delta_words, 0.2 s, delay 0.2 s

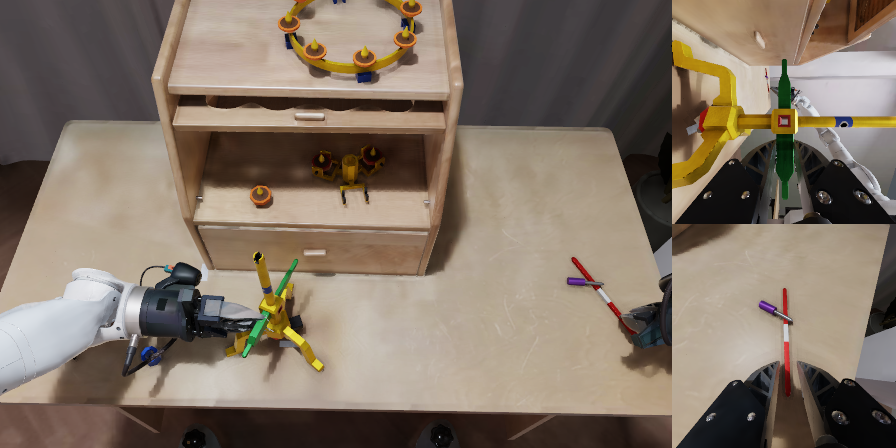R 497 835 327, -21 87 46, 90 -2 44, 20. L -119 730 275, 100 1 -7, 1 -100 1, 20. Camera 861, 0 85 52, 100 0 0

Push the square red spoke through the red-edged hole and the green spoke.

R left 3 down 10 away 5 tipaway 0 open 1 L right 0 tipaway 0 close 20
